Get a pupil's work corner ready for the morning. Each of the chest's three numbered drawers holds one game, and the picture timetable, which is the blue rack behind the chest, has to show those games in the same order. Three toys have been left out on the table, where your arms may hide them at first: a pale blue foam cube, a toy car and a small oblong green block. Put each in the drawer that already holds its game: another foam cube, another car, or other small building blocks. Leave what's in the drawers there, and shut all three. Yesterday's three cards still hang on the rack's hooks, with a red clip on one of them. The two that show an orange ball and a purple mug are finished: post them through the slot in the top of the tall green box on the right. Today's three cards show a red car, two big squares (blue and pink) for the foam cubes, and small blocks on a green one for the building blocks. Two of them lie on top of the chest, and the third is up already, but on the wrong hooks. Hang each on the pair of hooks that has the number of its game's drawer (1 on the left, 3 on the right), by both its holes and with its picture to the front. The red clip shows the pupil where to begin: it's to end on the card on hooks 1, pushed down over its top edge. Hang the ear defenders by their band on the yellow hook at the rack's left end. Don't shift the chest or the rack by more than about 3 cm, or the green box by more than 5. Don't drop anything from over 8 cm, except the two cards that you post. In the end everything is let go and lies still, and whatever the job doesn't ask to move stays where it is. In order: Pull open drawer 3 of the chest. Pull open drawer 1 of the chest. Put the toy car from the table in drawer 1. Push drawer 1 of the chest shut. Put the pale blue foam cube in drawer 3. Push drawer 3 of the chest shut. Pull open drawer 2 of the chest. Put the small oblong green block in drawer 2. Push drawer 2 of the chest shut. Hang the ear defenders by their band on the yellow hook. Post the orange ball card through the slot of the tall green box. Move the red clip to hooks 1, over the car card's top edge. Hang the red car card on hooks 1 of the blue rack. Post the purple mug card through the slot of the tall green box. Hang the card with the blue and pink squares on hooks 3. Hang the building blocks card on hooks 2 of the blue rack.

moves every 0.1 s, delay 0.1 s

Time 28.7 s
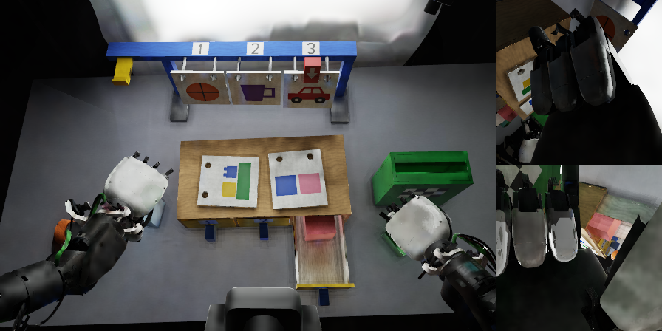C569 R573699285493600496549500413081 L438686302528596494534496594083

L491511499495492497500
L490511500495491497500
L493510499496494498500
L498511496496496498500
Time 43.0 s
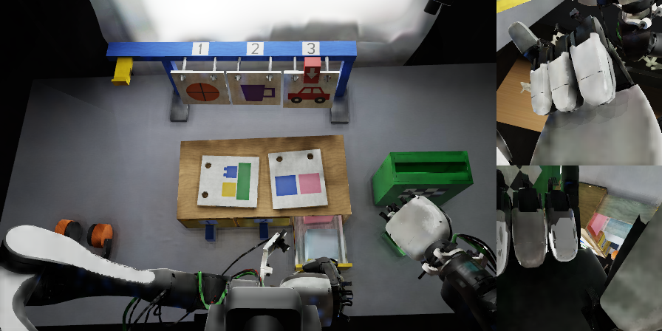C569 R573699285493600496549500413081 L527699268542591496588458478030

L497500540
L497500528
L498500525
L500500522
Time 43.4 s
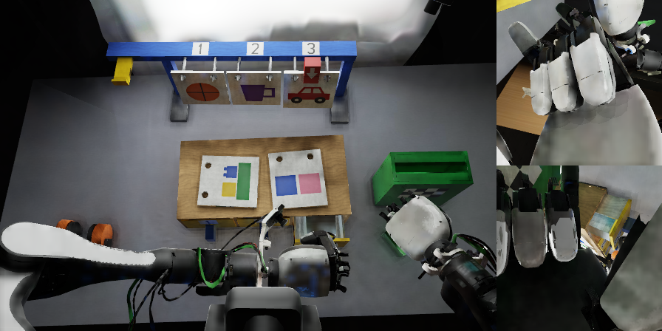C569 R573699285493600496549500413081 L526699278542591497588459478030

L500499522
L500499519
L499500516
L499500512
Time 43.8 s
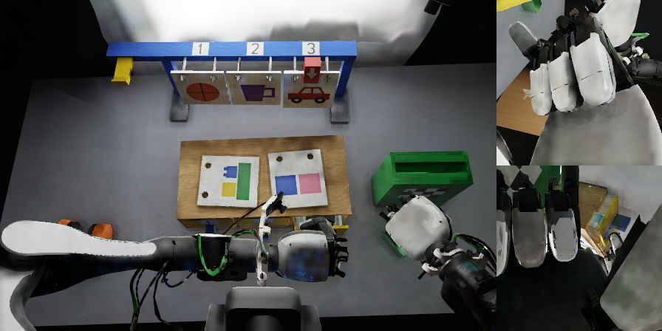C569 R573699285493600496549500413081 L526699284541591497589459478030

L499500511
L499500510
L499499511
L499499511
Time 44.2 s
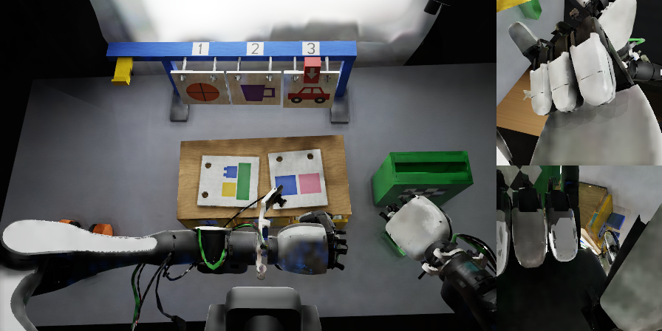C569 R573699285493600496549500413081 L526699288542591498589459478030

L500499511
L500500511
L499500508
L499499506
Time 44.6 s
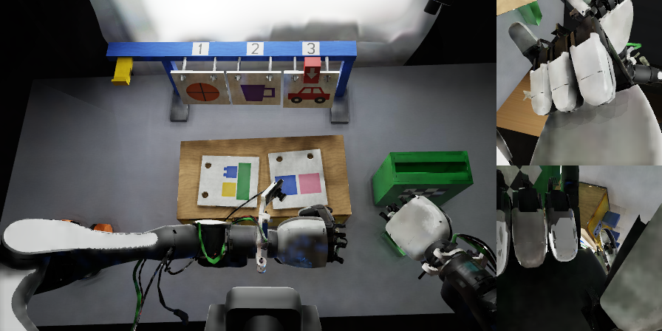C569 R573699285493600496549500413081 L526699290542591497588459478030

L499499506
L499499506
L499499505
L499499505
L500499505
L500499505
L500499504
L500499503
L500499503
L500499503
L500500502
L500500502
L499500502
hold
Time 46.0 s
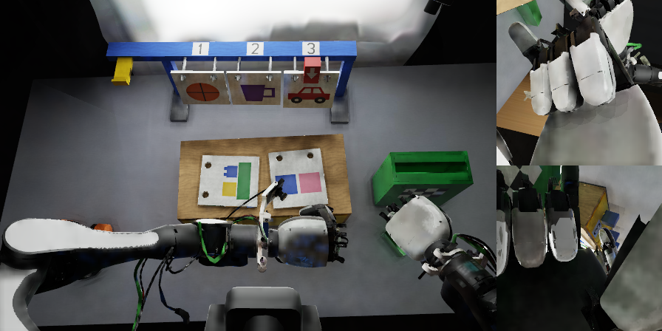C569 R573699285493600496549500413081 L527699290542591498588459478030

hold
L499492496
L499484490
L491482484500499501510
L485485479500498502510
L476497480499496505507
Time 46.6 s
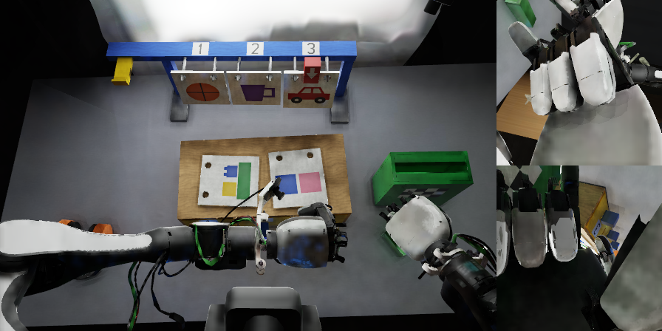C569 R573699285493600496549500413081 L525694290541591503590461480031

L471504481499495506506
L467507482499494506505
L467504481498494505500
L468501479498493505500
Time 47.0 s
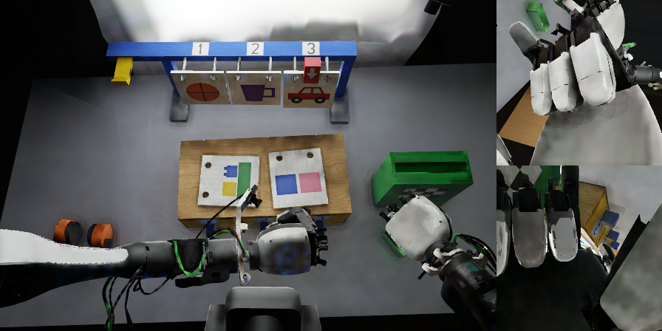C569 R573699285493600496549500413081 L511694288532594512594469489034

L468499479499492505500
L473508481498493505500
L478516485498493505500
L489514487497496503500
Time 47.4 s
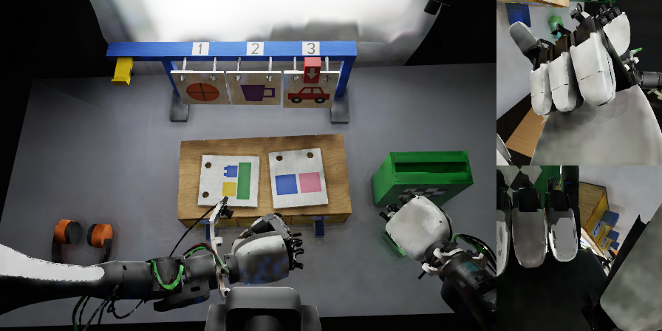C569 R573699285493600496549500413081 L500695288523595520597477499034

L498515490495500501500
L502516494496501499500
L500515497498500500500
L501513496
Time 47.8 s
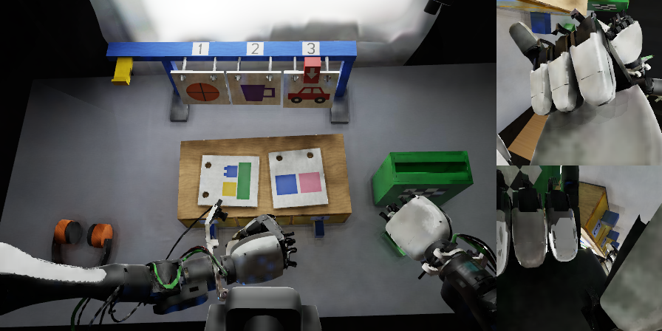C569 R573699285493600496549500413081 L497700289519596521598480502034

L503512494496501499500
L504512494496501498500
L503508493497501499500
L503507492497502499500
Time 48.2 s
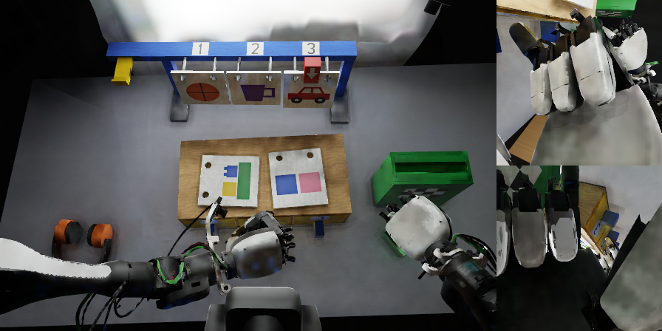C569 R573699285493600496549500413081 L497703291519596521598480503034

L504508492497502499500
L503509493497501499500
L503510494497501499500
L502508494497501499500
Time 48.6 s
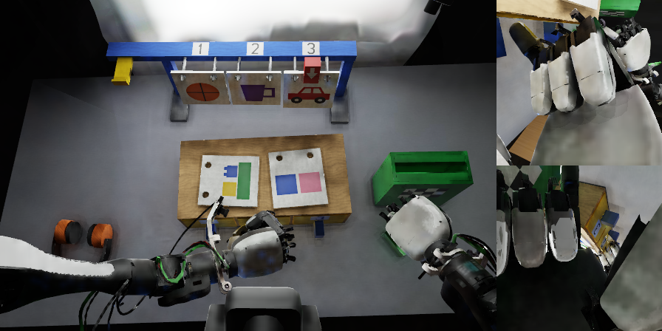C569 R573699285493600496549500413081 L497706291519596520598480502034

L501506493498501499464
L501504492498501499464
L502502492498501499478
L502502491497500499487
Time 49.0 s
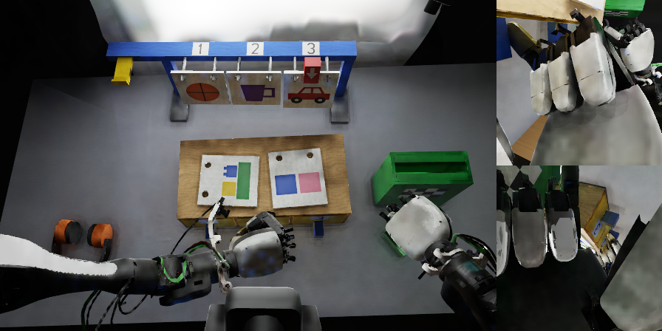C569 R573699285493600496549500413081 L497707291519596519598480502017

L502502491497500499487
L502501492498501499487
L502500494
L502500495
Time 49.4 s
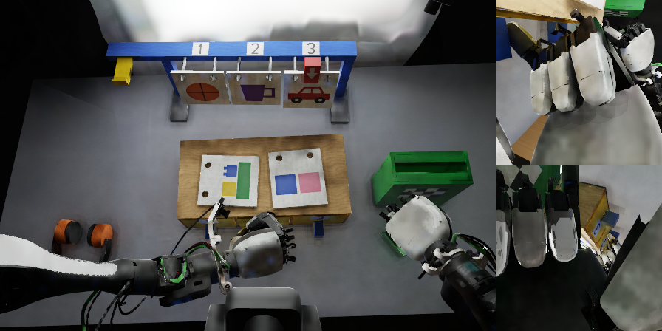C569 R573699285493600496549500413081 L497707291519596519598480502017

L502500496
L501500497
hold
hold
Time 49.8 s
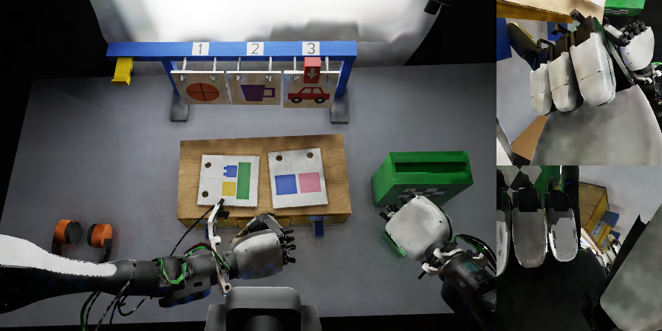C569 R573699285493600496549500413082 L497707290520596518598480502017

hold
L501500489
L502499479
L502499470
L502499468
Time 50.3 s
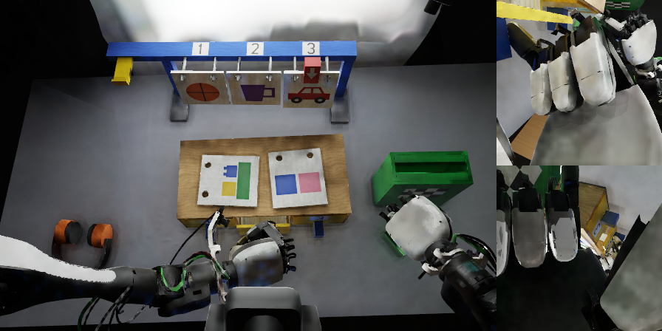C569 R573699285493600496549500413082 L497707284519596518598480502017

L502500466
L502500466
L502500466
L502500466
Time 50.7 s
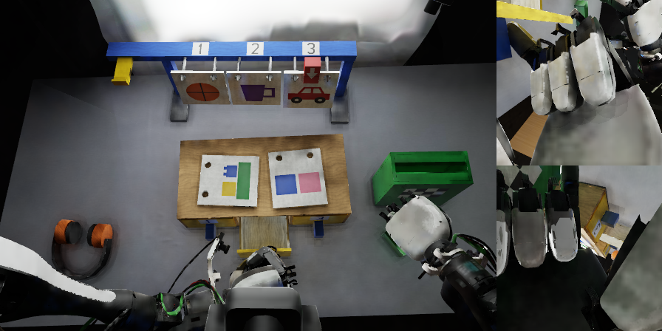C569 R573699285493600496549500413082 L498707271520596519598480502017

L502500478
L502501481
L501501482
L502500479
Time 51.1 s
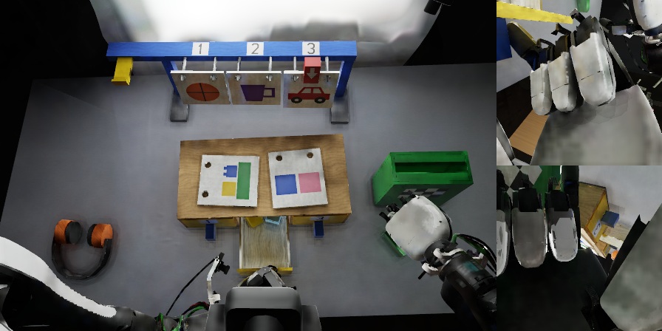C569 R573699285493600496549500413082 L498707264520596518598480502017

L502500485
L502501488
L502501489
L502501489
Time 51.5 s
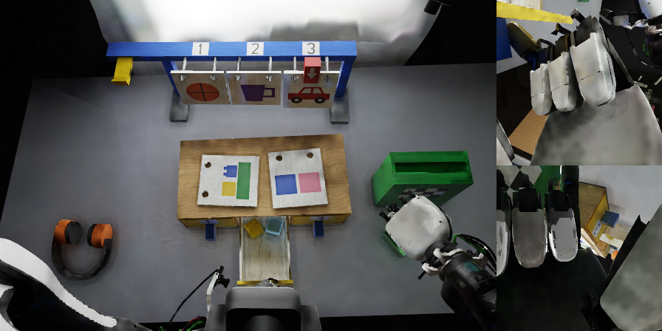C569 R573699285493600496549500413082 L498707258520596519598480502017

L502500490
L502500491
L502500491
L502500492
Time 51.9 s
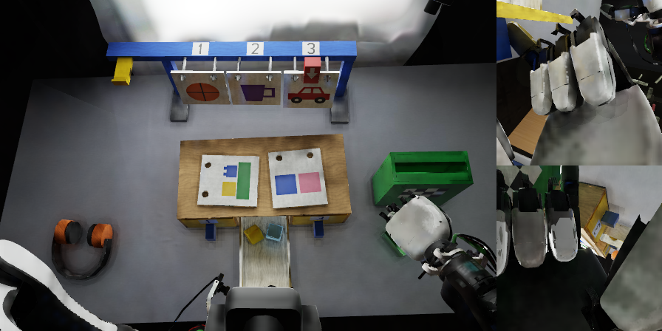C569 R573699285493600496549500413082 L498707256520596519598480502017

L502500493499501500526
L502500493499501500526
L502500494499501500518
L501501499500501500512
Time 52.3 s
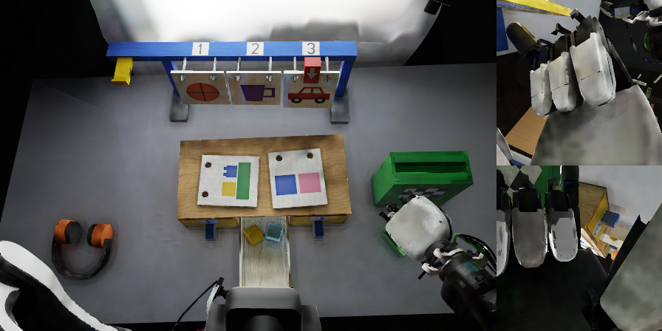C569 R573699285493600496549500413082 L498707254520596517598479503030

L500501501501501501508
L500501502502501501506
L500501501501500501505
hold
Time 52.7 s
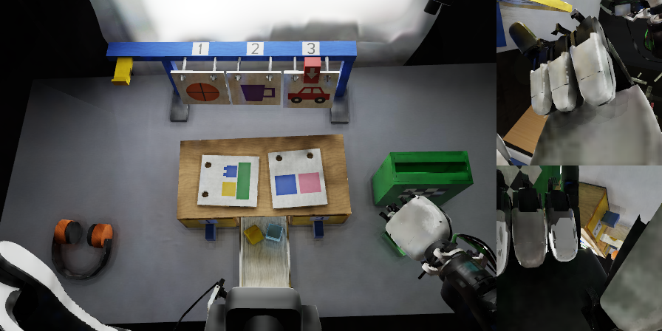C569 R573699285493600496549500413082 L498707254520596517598479502034

hold
hold
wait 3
R491501499 L499492498
R482502499 L499485496
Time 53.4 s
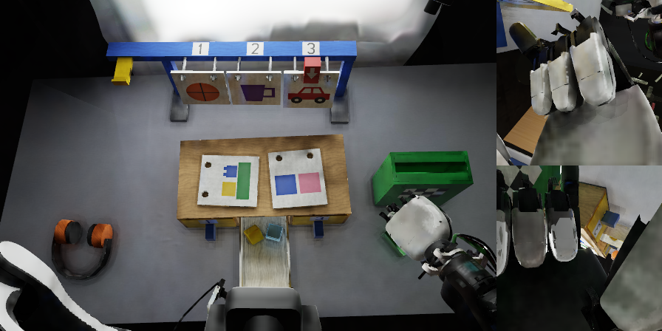C569 R573699285494600496549500413082 L498707253519597517598480503034

R480511499 L500480493
R483518496498500503500 L500481492
R490517496 L500487494
R497514499 L500493497
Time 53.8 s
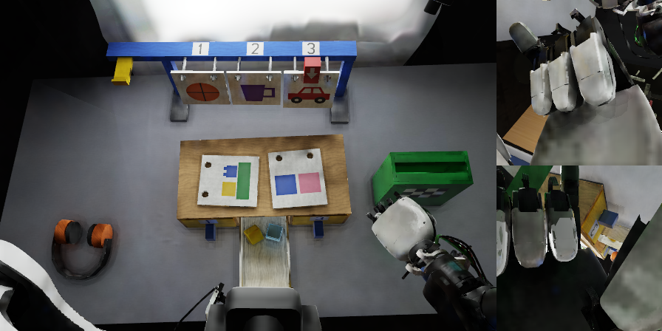C569 R567704284492600495549500413082 L499700251520596518598479502034

R499512501 L499497499
R501511501
R500508500
R500507499
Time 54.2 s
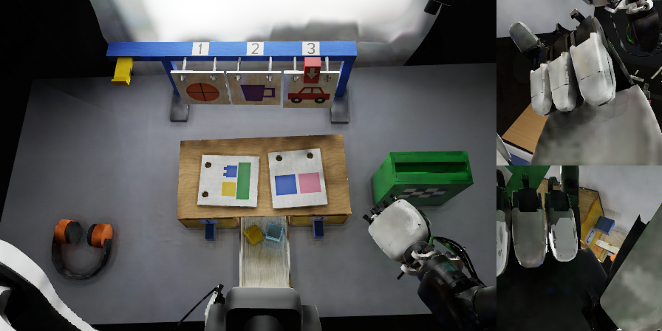C569 R567707285492600495549500413082 L499700251520596517598479502034

R500507500
R500508500
R500509500
R501507500
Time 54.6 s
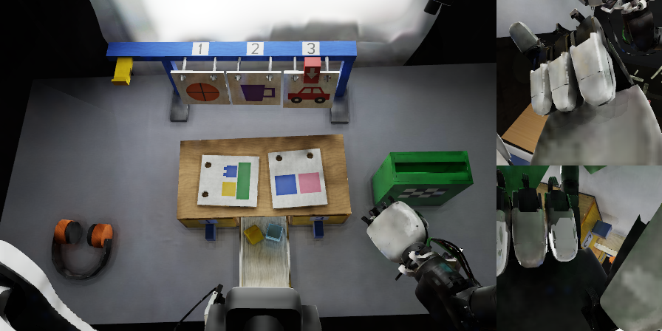C569 R567710285492600496549500413082 L499700251520596517598479502034

R501504500501500499460
R501501500501500499460
R500500500500500500460
R500500500500500500460
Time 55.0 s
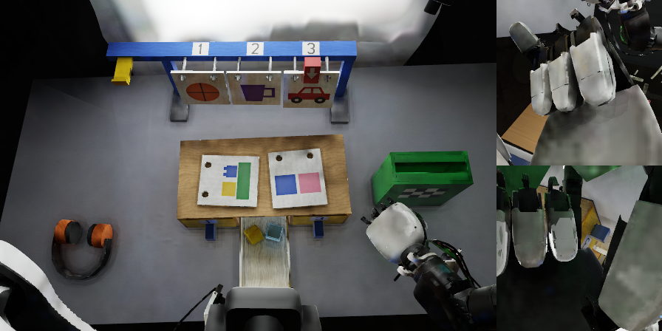C569 R567711285493600496549500413056 L498700251520596517598479502034

R500500500500500500460
R500500500500500500460
hold
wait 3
R499490500 L489499501499501500492
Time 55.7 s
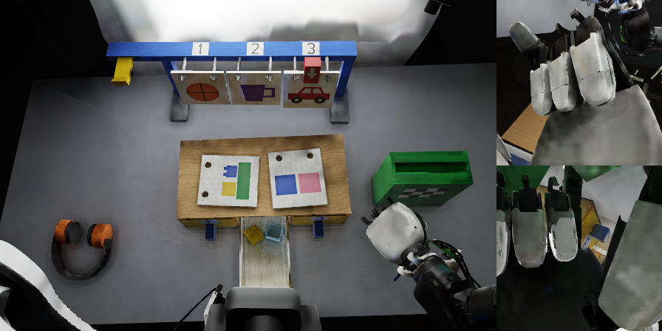C569 R567711285493600496549500413056 L498700251520596517598479502034

R498479499 L479498502497502501492
R494473498499498502490 L467499506497503503500
R489472498498496503490 L461500508498503504500
R480479495495492503490 L458501511498503506500
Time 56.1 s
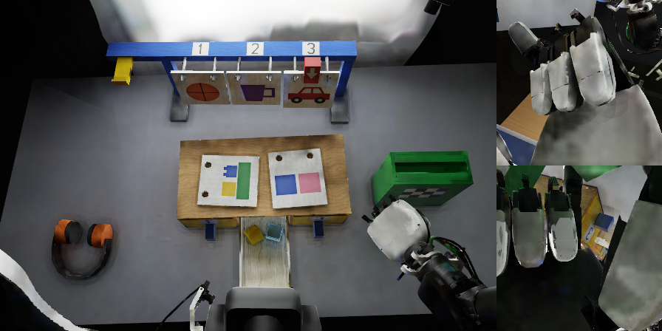C569 R565703284490599494551500414056 L489699250521597510598479499031

R472486494494489504490 L459502512497502506500
R468489494493487505490 L459501514498503506500
R467491493493486505490 L459501514498503505500
R469489497494486503490 L459501515498503505500
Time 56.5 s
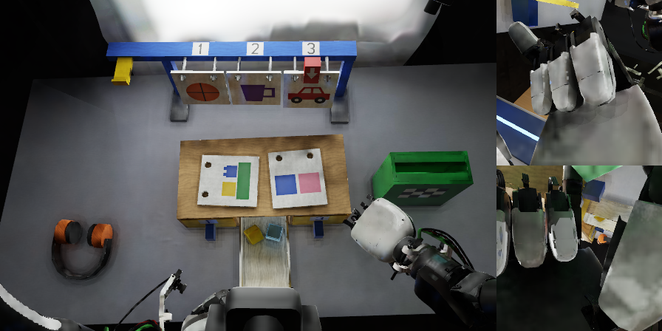C569 R552699282485597482566496425056 L475699253516599501599484497031

R471488500495487503490 L460501516498503505500
R470487501496488502490 L461500517497504505500
R470487501496489501490 L461500517497504505500
R467488498495490501490 L461499519498504505500
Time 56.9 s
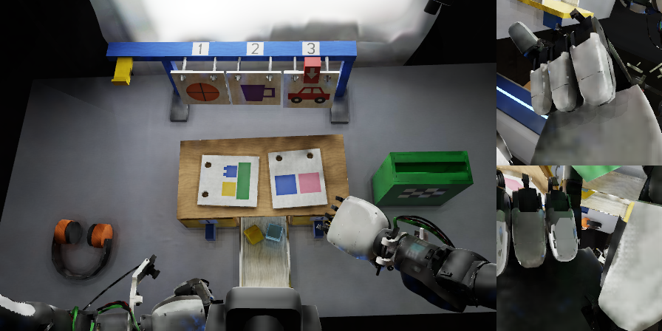C569 R542694282485595474577494436056 L463699256512599494599487494031

R467489497496491501490 L462499518497504505500
R465491495496492500490 L462498518496504505500
R464492493497493500490 L462498518496504505500
R462493491498493500490 L462498519497504505500
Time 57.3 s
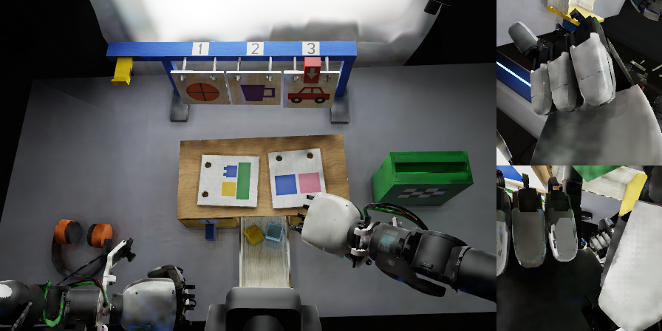C569 R528690281488593467583491446056 L448699262506599484599492489031

R462494489498494499490 L462498518496504505500
R462494490500495498490 L463498517496504505500
R462494491504495498490 L463499517496504505500
R461493490504495500490 L464499517495504504500
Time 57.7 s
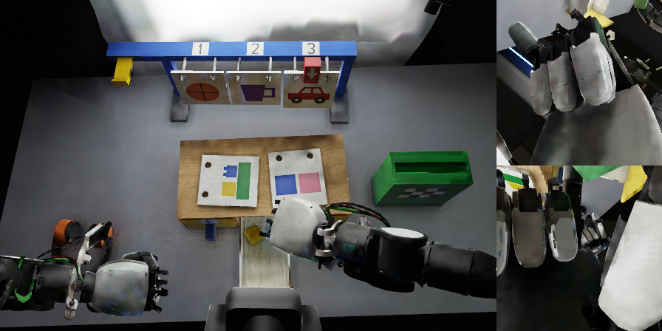C569 R515688279492594465586489450056 L435698266499597475599497484031

R461493489503496501490 L464498518496504504500
R463497490504497502490 L468498516497504504500
R465501490504497503490 L471498515496504504500
R478512492502497502490 L483499510498502502500
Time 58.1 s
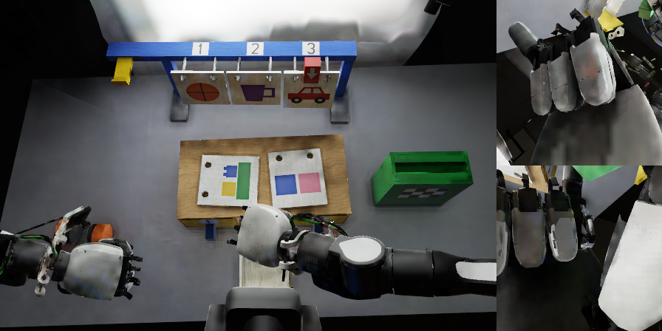C569 R503686277490595470587493451056 L424697270493595468598501480031

R490521494 L493500508
R498516497 L499501502
R501514501
R500513501
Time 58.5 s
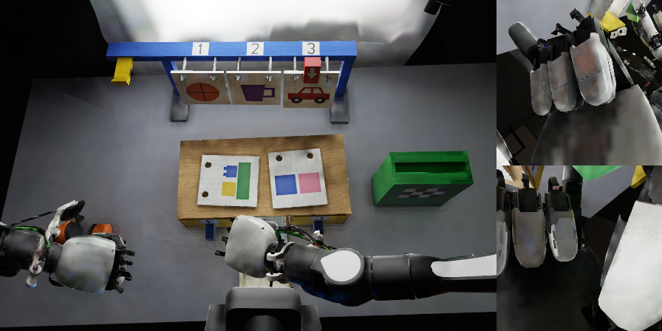C569 R498692275489595470588495453056 L421697273492594468598502479031

R501515500
R500510500
R500508500
R499508500
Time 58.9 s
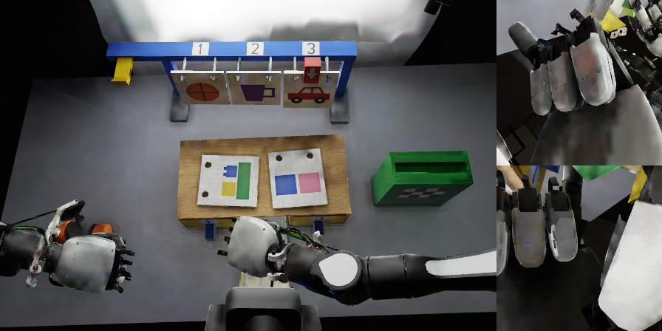C569 R499696275490595470588495453056 L421697273491594468598502479031

R500508500
R500508500
R500508500
R500508500
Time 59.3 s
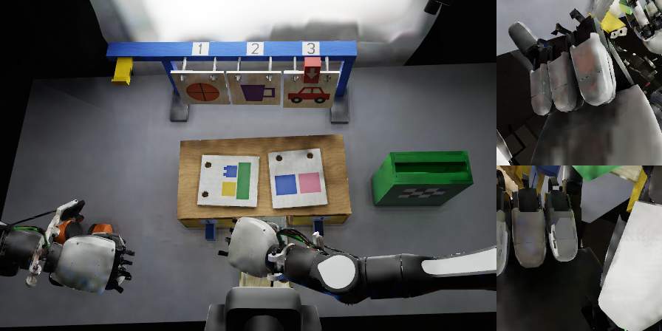C569 R499699275490595470588495453056 L421697273491594468598502479031

R499505500
hold
hold
hold
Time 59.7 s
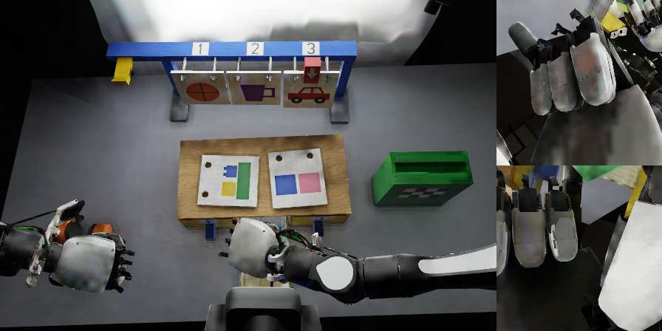C569 R499701275490595470588495454056 L421697273491594468598502479031

hold
R500500500500500500517
R500500500500500500517
R500500500500500500513
R500500500500500500509
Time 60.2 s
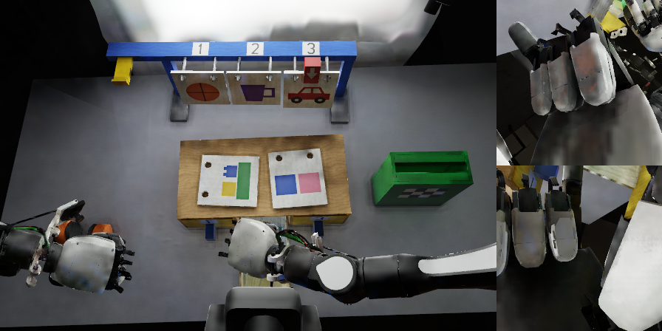C569 R499701275490595470588495454061 L421697273491594468598502479031

R500500500500500500506
R500500500500500500505
R500500500500500500505
R500500500500500500505
R500488500
R500477500
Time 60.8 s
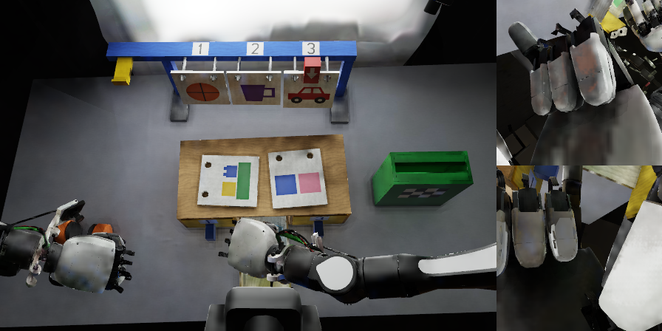C569 R499700275491595470588494453063 L421697273491594468598502479031

R499469497501499500463
R499469494502498500463
R498479481507494498474
R498490469511490496490
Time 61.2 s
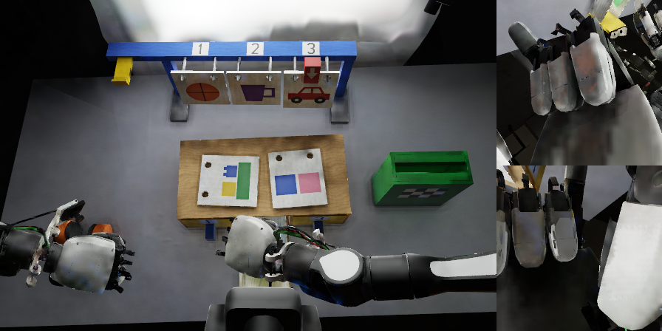C569 R499691275493596474589494455036 L421697273491594468598502479031

R496496457511489496500
R494496455510489499500
R495496469506492500500
R498500474506494500500
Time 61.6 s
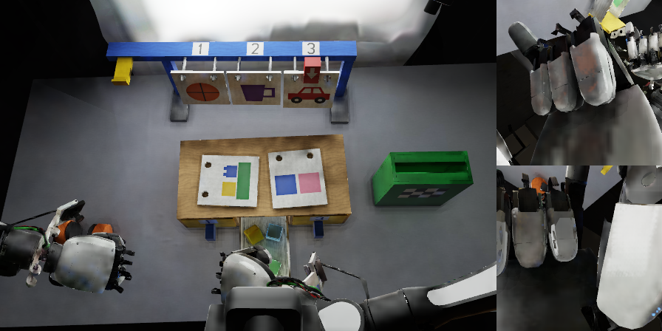C569 R498688261500599489595496468030 L421697273491594468598502479031

R499502479509495500500
R502505477507496499500
R499503480503496500500
R500505488502498500500
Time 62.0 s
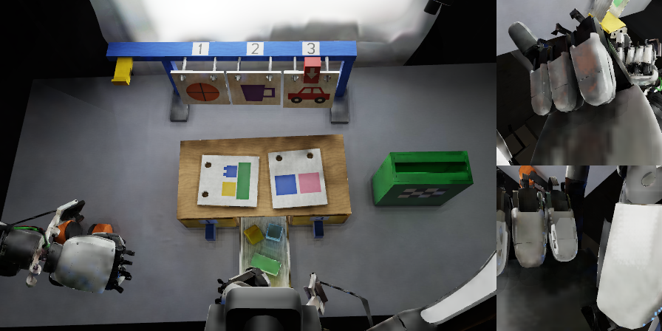C569 R498690255501600501596499472030 L421697273491594468598502479030

R501507495503499499500
R502509496502499498500
R501509496502499499500
R501508498
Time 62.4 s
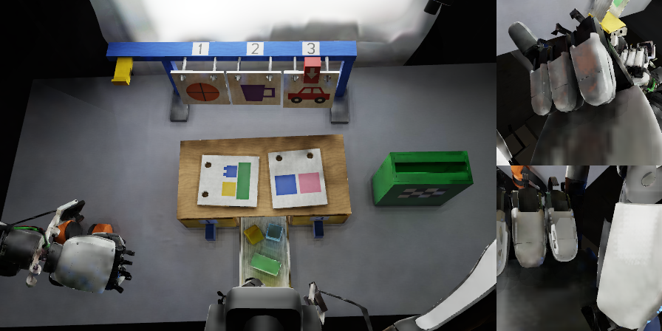C569 R498692254502600505597500474030 L421697273491594468598502479030

R501509498502499499500
R501507499
R501505499
R501502500
